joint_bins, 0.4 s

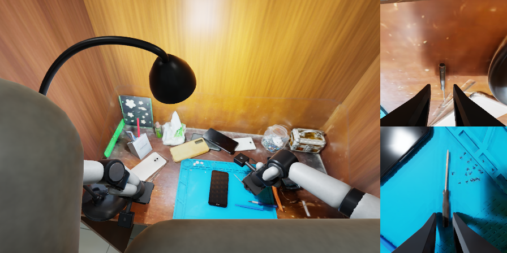R joints -4 45 -37 -109 24 60 -6, 404 -169 20, 19 16 -97, 63 -78 -1, 18. L joints -41 56 -85 -93 -93 -24 -25, 358 229 34, 19 -4 -98, 20 98 0, 25. Torso joints 707. Base. Camera 64 60 705, 70 0 -72, 0 -100 0

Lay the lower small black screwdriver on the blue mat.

127 127 128 129 128 128 128 54 128 128 128 129 128 129 129 73 128 128 128 128
